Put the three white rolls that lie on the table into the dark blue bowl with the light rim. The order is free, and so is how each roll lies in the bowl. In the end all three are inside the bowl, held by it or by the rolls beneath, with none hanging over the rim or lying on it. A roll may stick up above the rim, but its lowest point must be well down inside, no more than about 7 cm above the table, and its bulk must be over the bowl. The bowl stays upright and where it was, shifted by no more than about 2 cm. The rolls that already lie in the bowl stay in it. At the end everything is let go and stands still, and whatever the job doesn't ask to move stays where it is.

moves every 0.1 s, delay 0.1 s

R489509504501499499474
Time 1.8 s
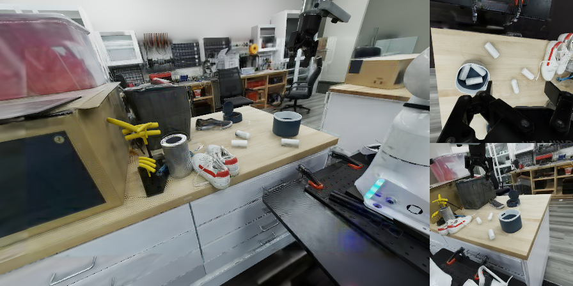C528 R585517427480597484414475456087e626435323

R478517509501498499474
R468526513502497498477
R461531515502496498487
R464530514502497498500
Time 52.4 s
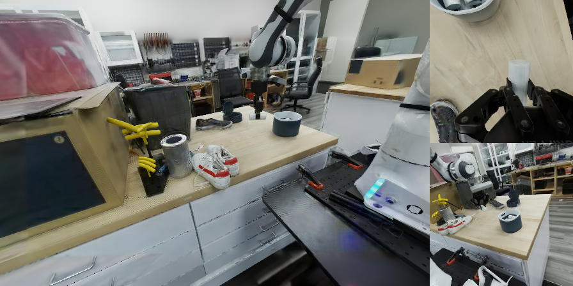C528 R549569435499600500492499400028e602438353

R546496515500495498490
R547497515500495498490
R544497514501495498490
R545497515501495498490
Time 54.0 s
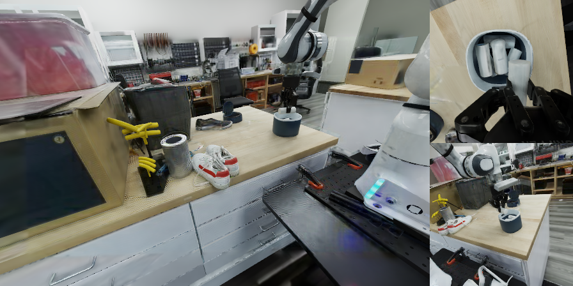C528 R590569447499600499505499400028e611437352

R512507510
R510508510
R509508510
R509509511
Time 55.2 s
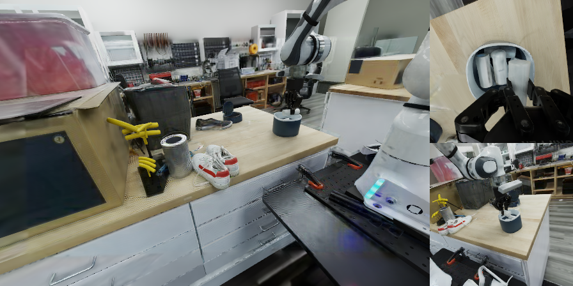C528 R595572448499600499506499400028e611437355

R500502508
R499501506
R498500503
R498500501
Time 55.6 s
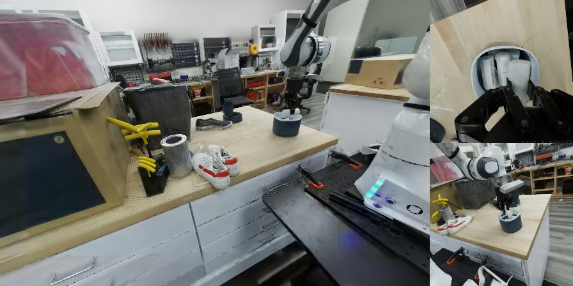C528 R596573450500600499505499400028e611438356

R498499499
R499499498
hold
hold
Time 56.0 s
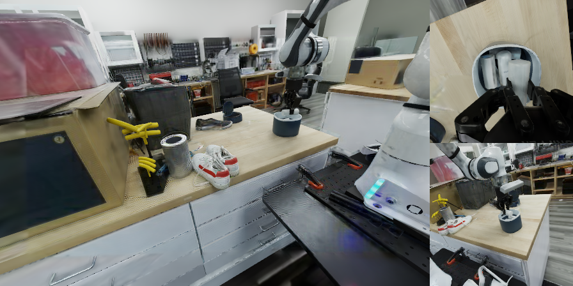C528 R595573451500600500506500400028e610438357

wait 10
R500502499
R500505499
R500506499
R500509500
R499511501
R499511502
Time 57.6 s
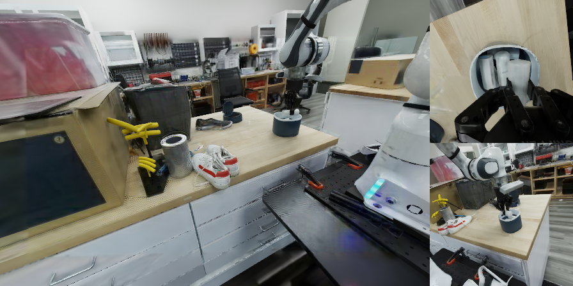C528 R595574450499600499505499400028e610438357

R499513504
R499515505
R499514505
R499515505
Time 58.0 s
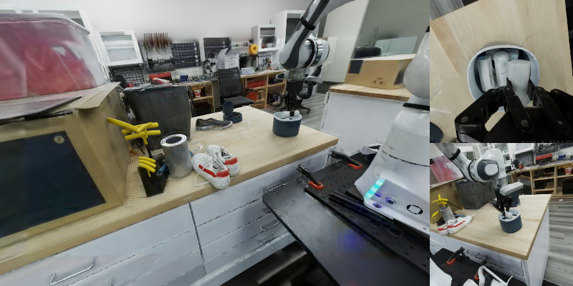C528 R595576449499600498505498400028e610438358

R499515506
R499514506
R499515505
R499515505
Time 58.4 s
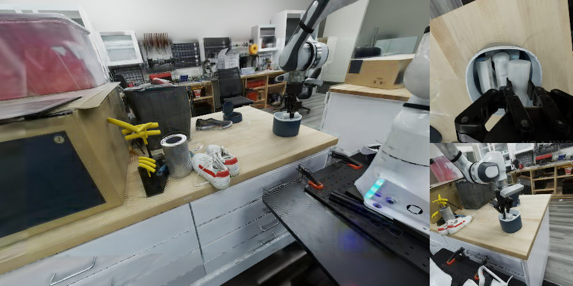C528 R596578449499600498504498400028e609439359

R498514505
R498514505
R498515505
R498514505
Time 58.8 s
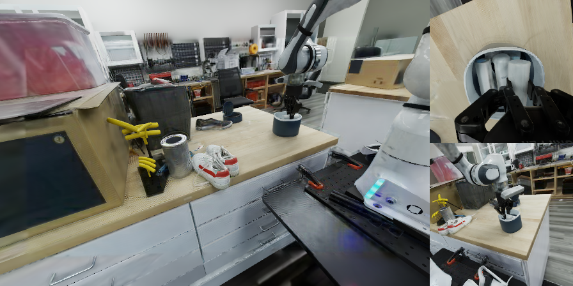C528 R596580449500600498504498400028e608440361

R498515505
R497516504
R497514504
R498512504
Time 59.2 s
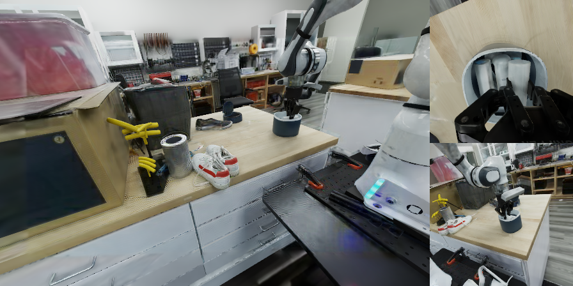C528 R596583449500600498504498400028e607441362

R498509504
R498508505
R498507505
R498507505
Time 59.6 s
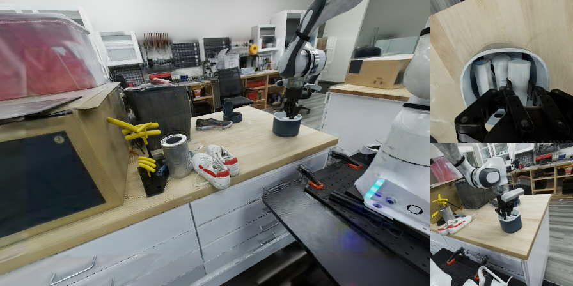C528 R596584449500600499504499400028e607441363

R499506504
R500505503
R501502503
R501500503
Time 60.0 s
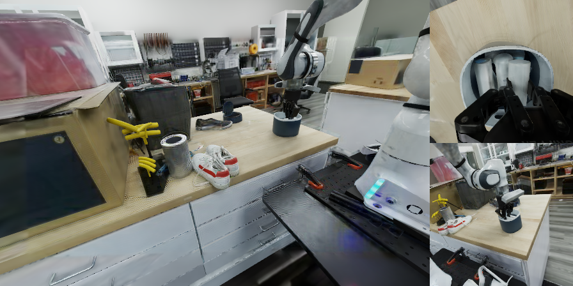C528 R595586450500600499506499400028e606442364

R501498503
R501498502
hold
hold
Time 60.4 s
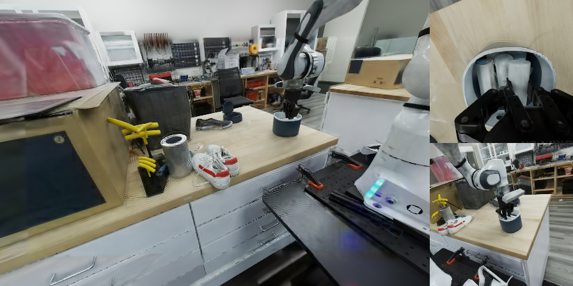C528 R595585451500600500506500400028e606442365

hold
hold
R500500499500499499515
R500500499500500499515
R500500499500500499515
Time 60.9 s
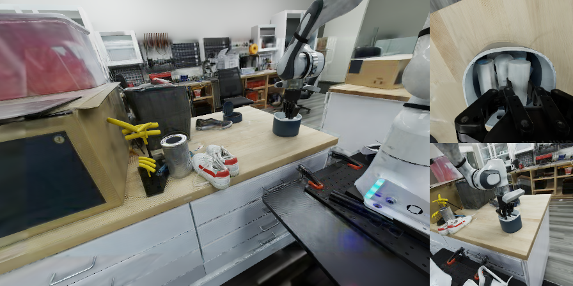C528 R595585451499600500506500400031e606442365

R500500499500500499508
hold
hold
hold
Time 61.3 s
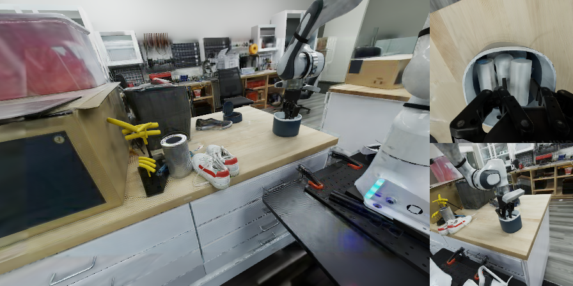C528 R595585451500600500506500400043e606442365

hold
hold
hold
hold
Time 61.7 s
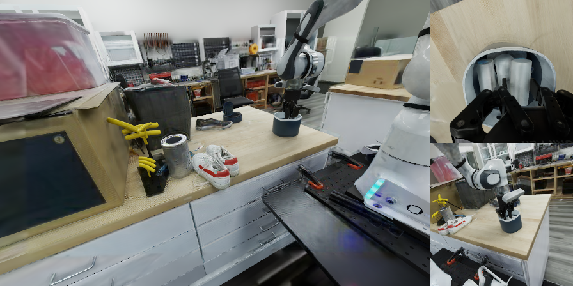C528 R595585451500600500506500400043e606442365

hold
R501487499
R501475499
R500460499
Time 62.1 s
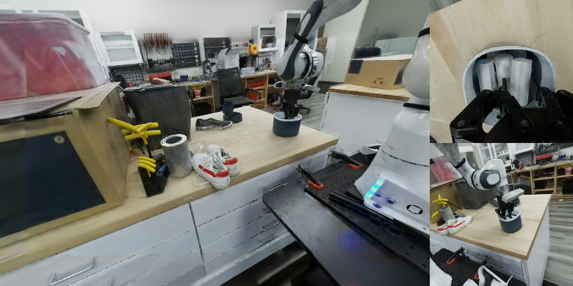C528 R595585451501600500506500400043e606441364

R499448499
R495445498
R492446496
R488453495
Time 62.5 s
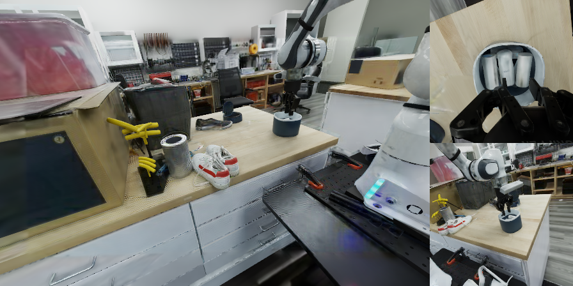C528 R594573451501600500506500400043e609438357

R485459495
R489473496
R493484497
R498493498
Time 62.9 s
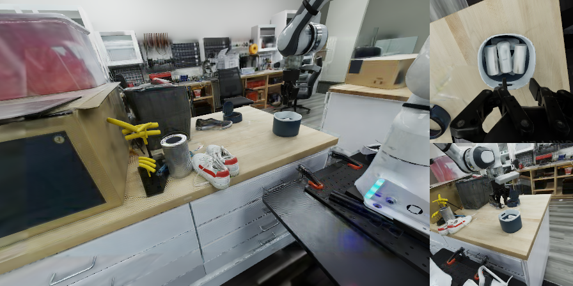C528 R590562451500600500506500400043e612436351

R500496498
R500497498
R500496499
R500496499
R500496499
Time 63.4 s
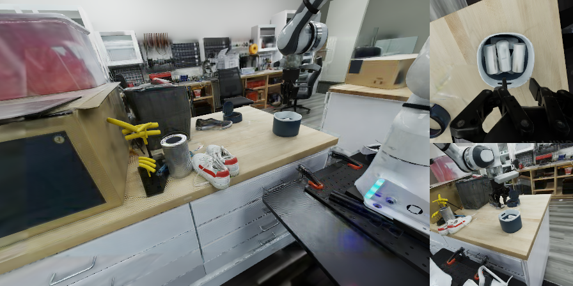C528 R590561450501600500506500400043e612436350

R500497499
hold
hold
hold
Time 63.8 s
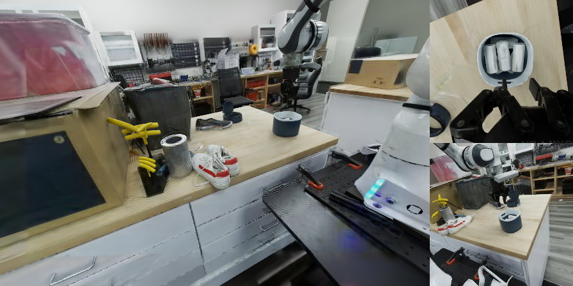C528 R590560450500600500506500400043e613436350

hold
hold
hold
hold
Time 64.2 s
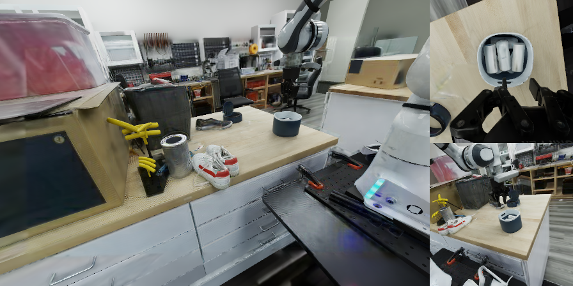C528 R590560450500600500506500400043e613436350

hold
hold
hold
hold
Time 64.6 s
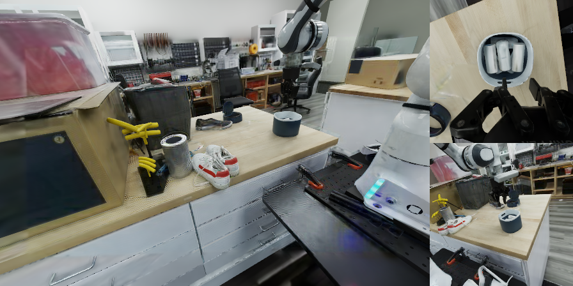C528 R590560450500600500506500400043e613436350

hold
hold
hold
hold
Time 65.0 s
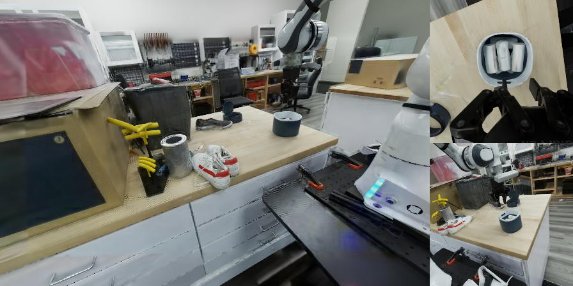C528 R590561450500600500506500400043e613436350

done
